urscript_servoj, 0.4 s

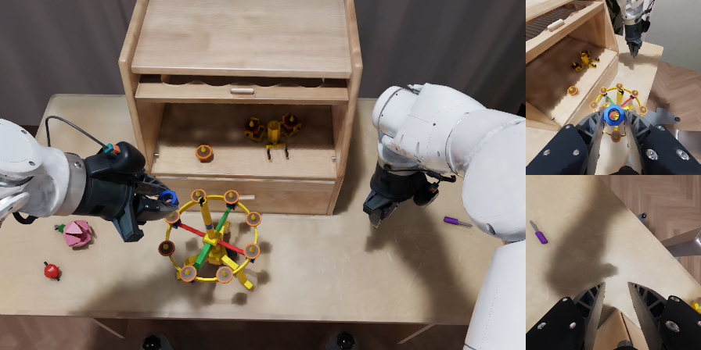R joints 23 -70 -78 -68 -87 -44 -48, 443 -287 105, -22 -6 -97, -68 73 11, 35. L joints 9 -18 -16 -122 -71 55 -28, 385 100 308, 27 -58 -77, -91 -42 1, 27. Camera 94 -45 861, 52 -1 -85, -1 -100 0
servoj([0.4031, -1.2206, -1.3528, -1.1787, -1.5175, -0.7593, -0.8399]) # right
rq_move(154) # right
servoj([0.1486, -0.3082, -0.2839, -2.1323, -1.2356, 0.9666, -0.4902]) # left
rq_move(177) # left

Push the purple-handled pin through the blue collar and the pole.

servoj([0.3741, -1.3157, -1.4517, -1.1773, -1.5990, -0.6824, -0.7653]) # right
rq_move(153) # right
servoj([0.1175, -0.4922, -0.2898, -2.0596, -1.2483, 1.0128, -0.4668]) # left
rq_move(255) # left
